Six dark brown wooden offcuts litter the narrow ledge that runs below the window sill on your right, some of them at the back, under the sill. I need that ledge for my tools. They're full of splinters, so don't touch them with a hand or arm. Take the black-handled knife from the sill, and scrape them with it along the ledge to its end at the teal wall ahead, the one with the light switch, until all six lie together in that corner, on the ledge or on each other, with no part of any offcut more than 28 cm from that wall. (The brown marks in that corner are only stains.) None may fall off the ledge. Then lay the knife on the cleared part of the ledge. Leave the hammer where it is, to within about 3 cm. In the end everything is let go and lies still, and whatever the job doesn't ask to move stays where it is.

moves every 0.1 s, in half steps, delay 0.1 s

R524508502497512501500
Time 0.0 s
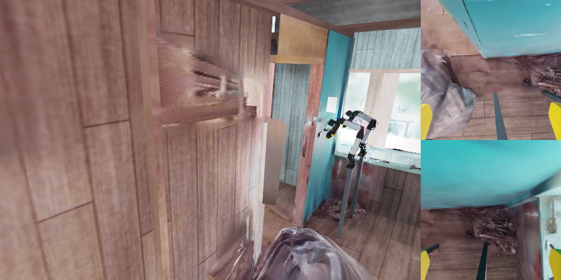C517 R950700999465586536569498573093 L841706942471591530569498572093

R549514503496526500500
R573520505495540501500
R584514502496548502500
R590512501498552503500
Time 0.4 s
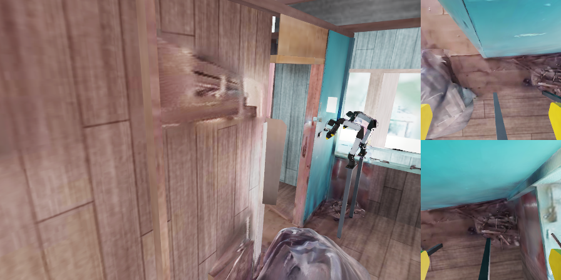C517 R957704999470588536577501563093 L841706942471591530569498572093

R590514501496554502500
R591518502496554500500
R591520499496554500500
R592522497494554499500
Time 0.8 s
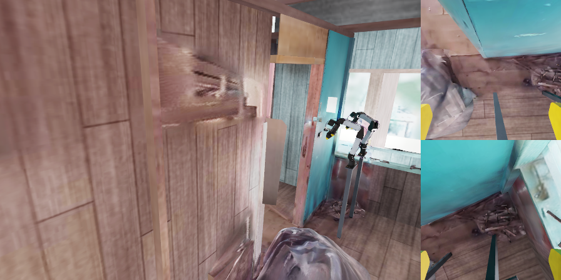C517 R970707999479589540592504540093 L841706942471591530569498572093

R591522494494554499500
R592522493494554499500
R591524490494554499500
R591522485494554499500
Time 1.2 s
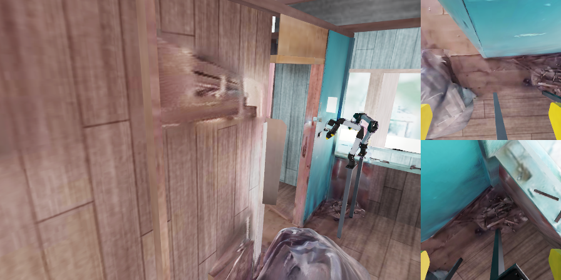C517 R985711999489591540599506512093 L841706942471591530569498572093

R590520484494552499500
R589522482497546498500
R588524479497542498500
R584522479498536496500
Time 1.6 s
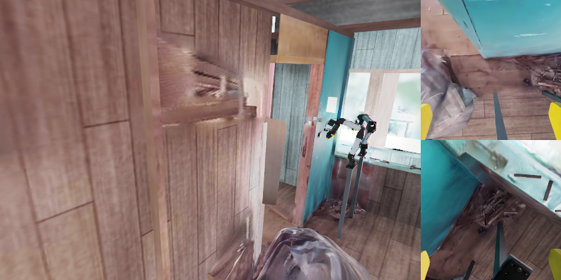C517 R999716999501593536598507481093 L841706942471591530569498572093

R580520477499532497500
R578522476499528497500
R575522474499526497500
R573520473499524497500
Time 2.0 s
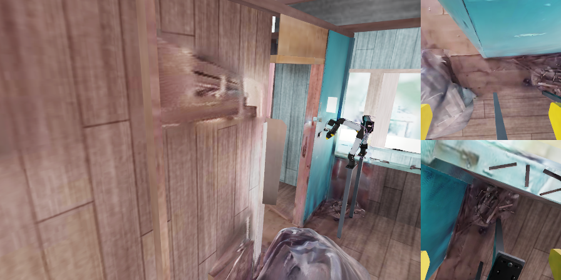C517 R999721999509594532591505459093 L841706942471591530569498572093

R571522472498524499500
R569524473500524500500
R569528473499524502500
R569532473498524503500
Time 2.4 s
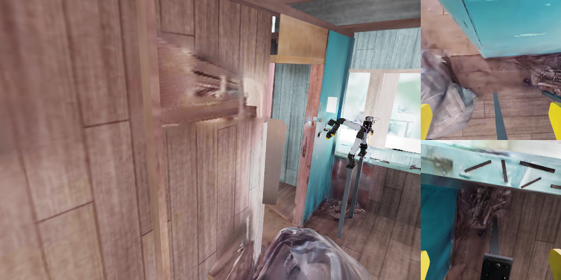C517 R999724999515595529583504445093 L841706942471591530569498572093

R568530474498524503500
R569532473499524502500
R568532470499524502500
R568532470499526502500
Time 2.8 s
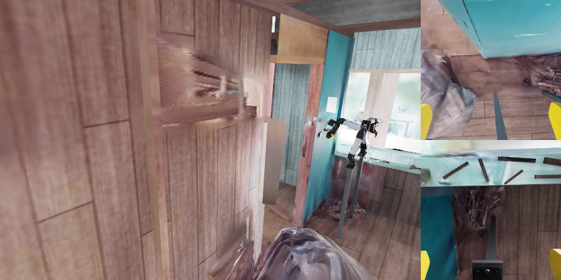C517 R999730999518596523570503429093 L841706942471591530569498572093

R571532469499526502500
R572534467499526502500
R572534467499528502500
R572536467499528502500
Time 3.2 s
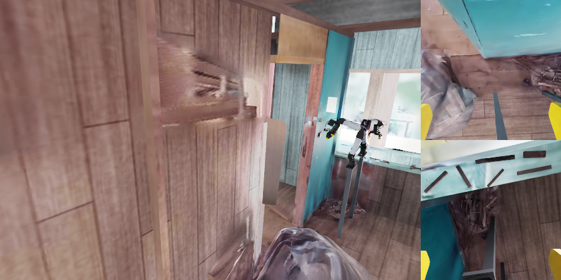C517 R999735999520596518557504418093 L841706942471591530569498572093

R574536467499530502500
R574536467500532500500
R577534466500534500500
R581532468499536497500
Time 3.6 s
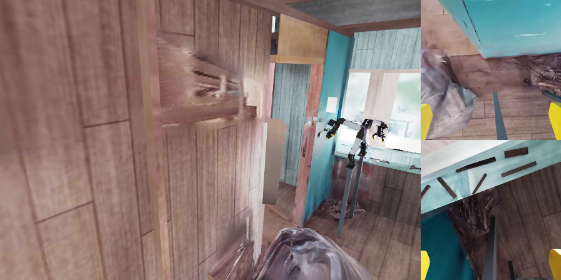C517 R999741999521597515544505410093 L841706942471591530569498572093

R582530466499536497500
R587524469498542496500
R594518469499548495500
R598516471499554495500
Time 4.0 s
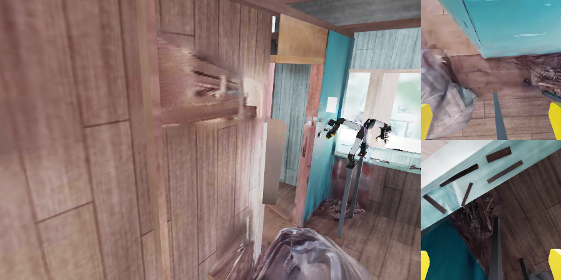C517 R999747999520597511529505404093 L841706942471591530569498572093

R596520470499558495500
R595522471498560496500
R596522474498560496500
R596522477498562496500
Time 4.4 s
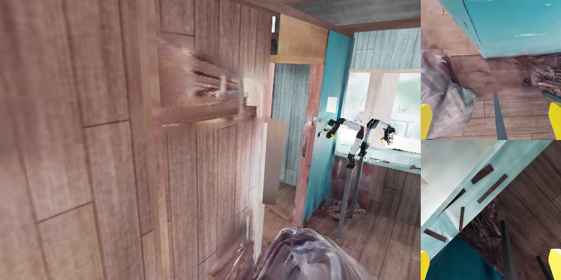C517 R999752999521597506503506400093 L841706942471591530569498572093

R595522479498562496500
R594520480497562498500
R592522481497562501500
R582522482496558502500
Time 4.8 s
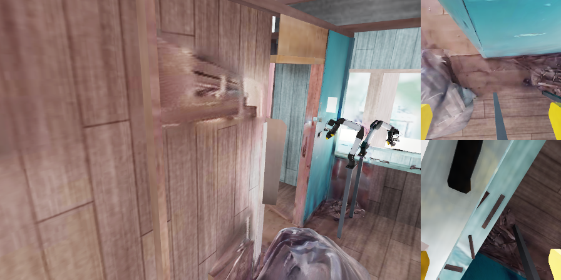C517 R999757999524597501473508404093 L841706942471591530569498572093

R561522482496552507500
R541520480496544511500
R517516478494530510500
R508516477493524512500
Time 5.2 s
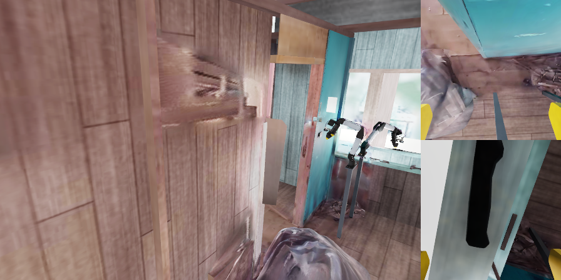C517 R999759999525597499456510411093 L841706942471591530569498572093

R506516478493520512500
R514516480491518511500
R509518480491514511500
R503518479491514511500
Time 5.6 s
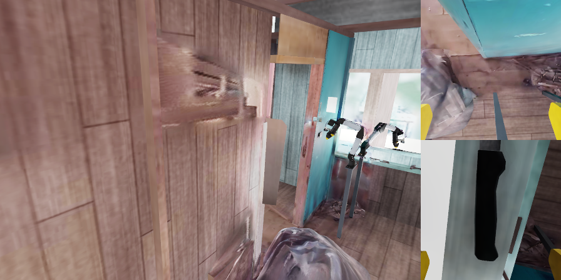C517 R999760999524597497449510415093 L841706942471591530569499572093

R501518478491512511500
R503516479491512511500
R506518478491512511500
R499516478491510511500
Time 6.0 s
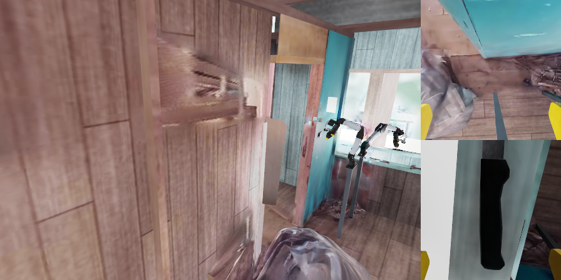C517 R999760999523597497446510416093 L841706942471591530569499572093

R491516476491508511500
R486514476491506511500
R488512477492506509500
R490512478492506509500
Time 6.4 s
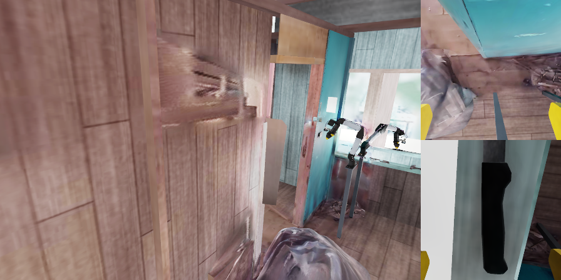C517 R999761999522597497445510417093 L841706942471591530569499572093

R490512478491506508500
R490512481492504507500
R492510486494502506500
R495504493
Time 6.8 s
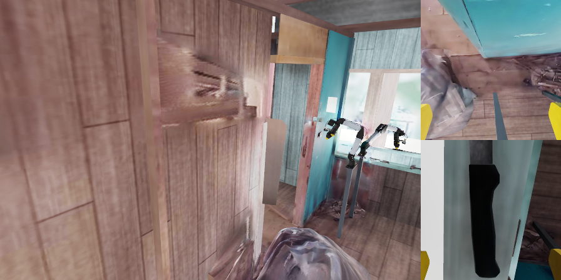C517 R999762999520598493443506418093 L841706942471591530569499572093

R498502496
R500500500
R502498504
R502498504
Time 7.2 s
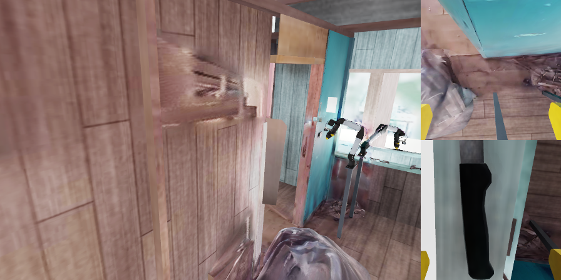C517 R999763999518598492442504418093 L841706942471591530569499572093

R502498504
hold
hold
R512510502501500498482
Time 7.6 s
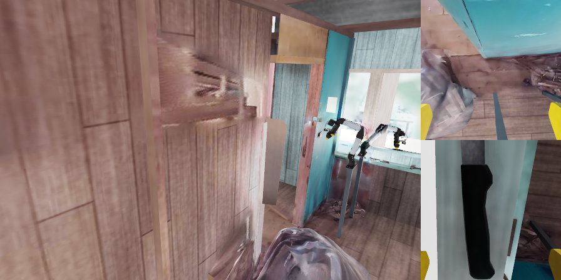C517 R999762999518598492442504418093 L841706942471591530569499572093

R524520502501500498482
R524522502501500498490
R521522500501500498481
R519516499501502498481
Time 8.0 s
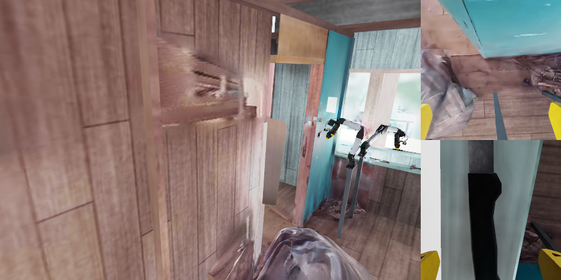C517 R999765999518598492442504418072 L841706942471591530569499572093

R522510499502502497491
R522510499
R514510496
R508514498500500500495
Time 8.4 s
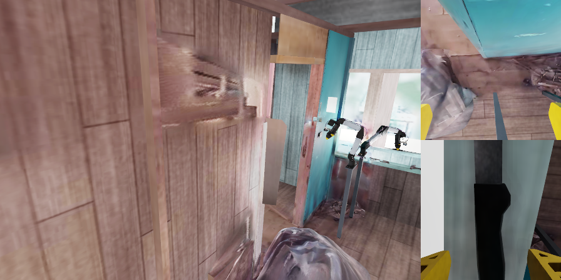C517 R999767999519598492442505418058 L841706942471591530569499572093

R501516498501500503494
R499516497
R501512498
R501508498
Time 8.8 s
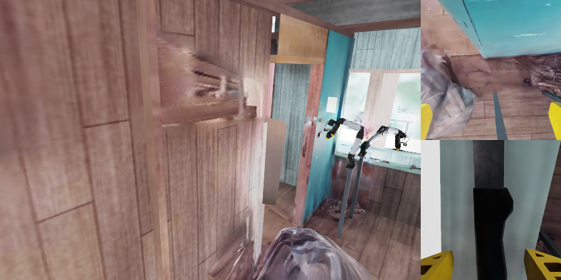C517 R999769999518598492442504419053 L841706942471591530569499572093

R501506498
R501504498
R501504498
R501504498
R501504498
R500504500
R499504502
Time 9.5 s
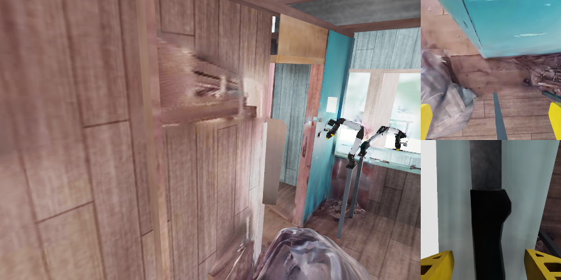C517 R999770999518598492442504419053 L841706942471591530569499572093

R499504502
R499504502
R498504503
R499504502
R499506502499500502478
R499508502499500502478
R499506502499500502460
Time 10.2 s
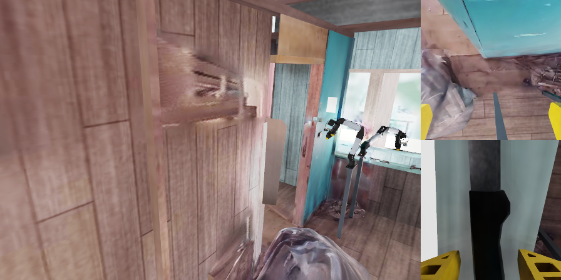C517 R999770999518598492442504419031 L841706942471591530569499572093

R499502502500500500469
R499500502500500500478
R499502502500500500478
R499502502500500500478
R493470500501500494490
R486442497502500488490
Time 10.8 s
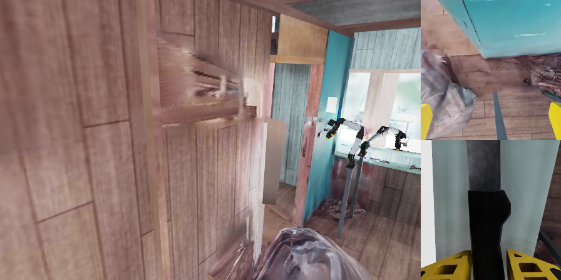C517 R999770999518598492442504419024 L841706942471591530569499572093

R451420486504496489490
R424400475506490490490
R420400466506486485490
R435408460505484480490
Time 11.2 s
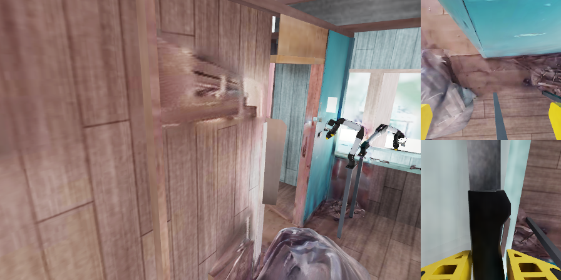C517 R999767999513599492443501418024 L841706942471591530569499572093

R452424463505482475490
R458448464504478477490
R458464464503476479490
R459470463501476478490
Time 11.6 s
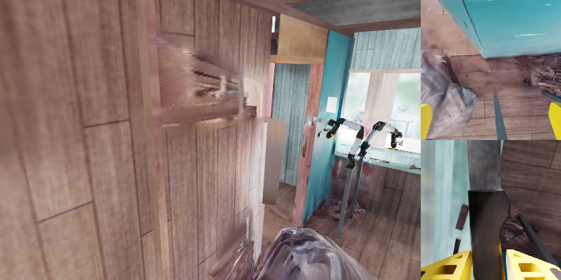C517 R999765999514599493449502414024 L841706942471591530569499572093

R463478467502474476490
R469484470502474476490
R474490473502472476490
R478502474502470476490
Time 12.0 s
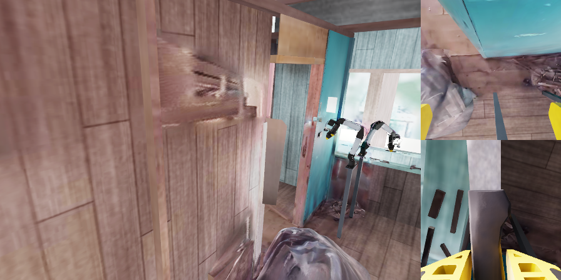C517 R999770999514599494457501410024 L841706942471591530569499572093

R482510476501468475490
R485514478502466473490
R494518483503462474490
R502522485502460476490
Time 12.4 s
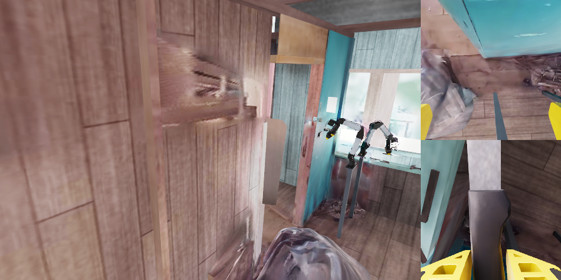C517 R999779999514599496467501406024 L841706942471591530569499572093

R510526487502458476490
R511534488503454479490
R512546491504450481490
R516542493503454483490
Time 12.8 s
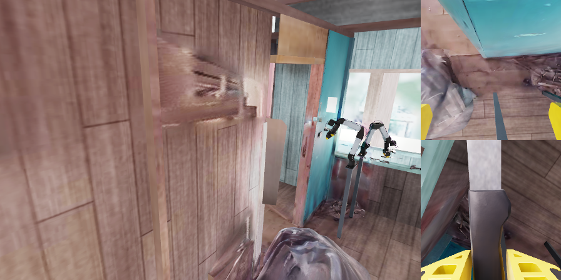C517 R999789998516599500486503401024 L841706942471591530569499572093

R516550500503450483490
R523548504504450481490
R527540506504456481490
R528532511503462483490
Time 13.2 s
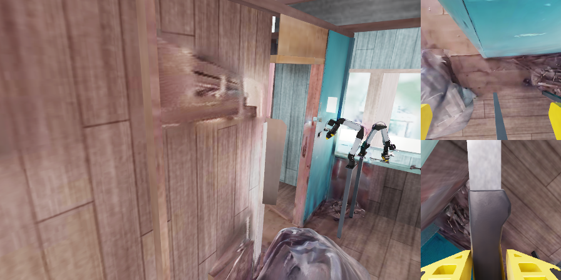C517 R999800998515599505506504400024 L841706942471591530569499572093

R533524514504468481490
R534520517504472484490
R529518519505476487490
R526510519505480487490
